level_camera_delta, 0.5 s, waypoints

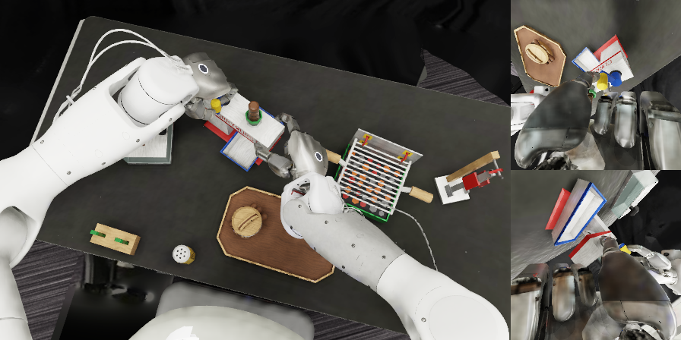R 30 870 314, -61 64 47, -61 0 -79, 60, tips -49 -67 203, -46 -140 202, -17 -80 100, 3 -81 93, 21 -87 83. L -81 805 358, -1 100 0, 60 0 80, 17, tips -32 89 195, -32 115 196, -12 80 100, 7 81 93, 26 87 83. Camera 972, 0 96 26, 100 0 0

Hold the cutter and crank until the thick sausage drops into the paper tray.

R502500501500501500485t500500500i500501500 L530499504500501499483t500500500i500500500r500500500
